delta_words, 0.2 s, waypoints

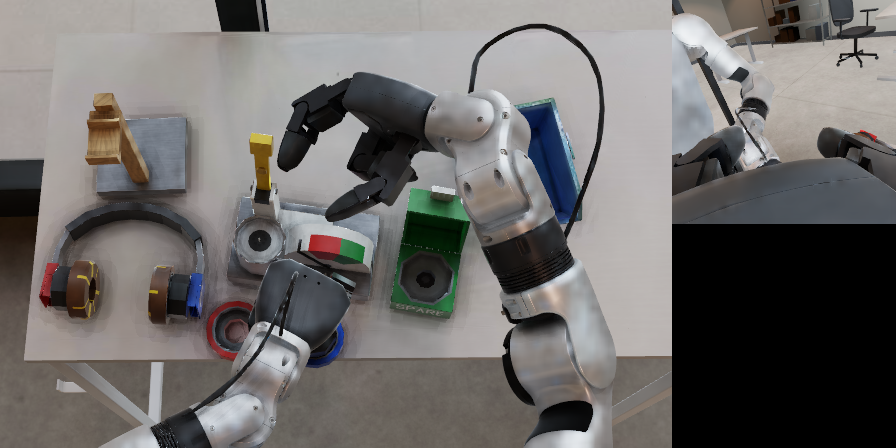R -21 753 307, -74 20 -64, -60 21 77, 55, tips -28 53 130, -29 118 127, -56 47 56. L -26 995 240, 0 100 0, 61 0 79, 49, tips 13 48 126, 12 106 132, 44 34 51. Camera 1029, 0 94 34, 100 0 0

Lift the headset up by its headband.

R right 0 tipaway 0 open 5t500501500i500499500 L up 2 tipaway 0 open 6t500500500i500500500
